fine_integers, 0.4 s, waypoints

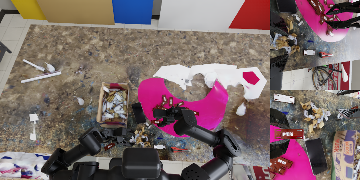R 358 -129 133, -3 35 -94, 100 8 0, 27. L 237 27 125, 3 -75 -66, -100 -7 4, 49. Camera 75 15 1280, 41 2 -91, 5 -100 0
35752,-12928,13272,-19340,-20968,-3499,2712,23747,2705,12456,17878,-16316,7693,4913

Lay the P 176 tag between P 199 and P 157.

34384,-11198,13908,-19737,-20400,-3926,1380,34371,-5033,15967,18258,-17546,7143,4964
